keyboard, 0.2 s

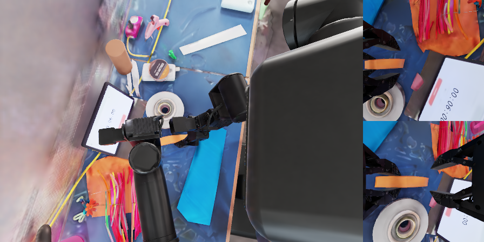R -16 892 163, -50 86 -10, -18 0 98, 30. L -114 852 140, -3 100 0, -12 -1 99, 59. Camera 925, 0 97 25, 100 0 0

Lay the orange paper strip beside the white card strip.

R> d24 r14 w6 q1 l1 x4 L> a6 r16 s20 e4 j3
